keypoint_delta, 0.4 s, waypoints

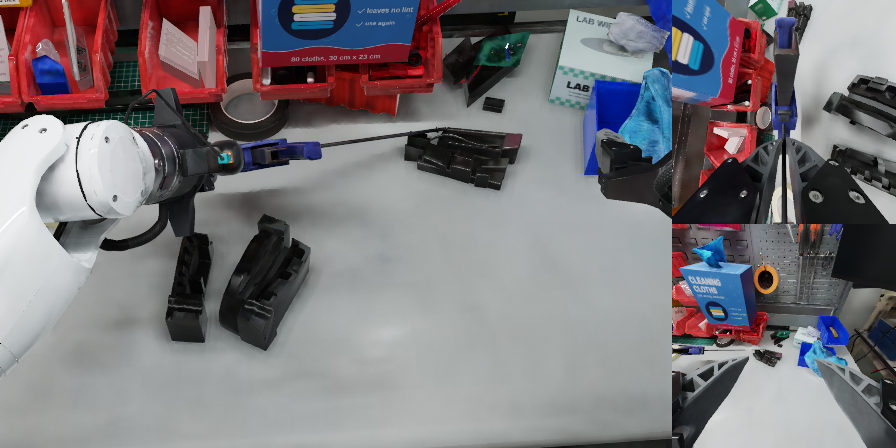R 274 559 515, -9 44 89, 100 0 10, 76. L -142 750 644, 24 70 68, 12 67 -73, 5. Camera 901, 0 80 60, 100 0 0

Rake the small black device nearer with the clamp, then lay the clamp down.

R500500500500500500500500500 L529488480511514474508525472
